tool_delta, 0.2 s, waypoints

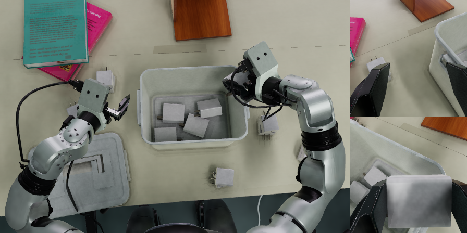R 138 737 306, -53 67 52, 79 18 58, 56. L -138 755 274, 37 51 78, 91 -2 -42, 62. Camera 918, 0 96 28, 100 0 0

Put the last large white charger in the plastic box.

R502468511510498496475 L484478494512500493501
